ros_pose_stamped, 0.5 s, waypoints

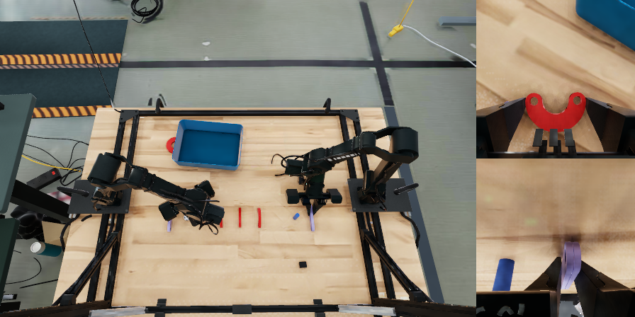R -58 -253 14, -64 0 -77, 0 -100 0, 9. L 5 199 29, 44 25 -86, 49 -87 0, 72. Camera -289 18 1036, 40 -1 -92, -1 -100 1
right_pose: {position: {x: -0.0585, y: -0.2533, z: 0.0137}, orientation: {x: -0.940, y: -0.001, z: 0.341, w: 0.001}}
right_gripper: {position: 0.0091}
left_pose: {position: {x: 0.0046, y: 0.1986, z: 0.0291}, orientation: {x: -0.934, y: -0.245, z: -0.253, w: 0.067}}
left_gripper: {position: 0.0716}

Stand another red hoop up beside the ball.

right_pose: {position: {x: -0.0585, y: -0.2535, z: 0.0137}, orientation: {x: -0.940, y: -0.001, z: 0.341, w: 0.001}}
right_gripper: {position: 0.0323}
left_pose: {position: {x: 0.0045, y: 0.1979, z: 0.0393}, orientation: {x: -0.934, y: -0.246, z: -0.252, w: 0.067}}
left_gripper: {position: 0.0304}
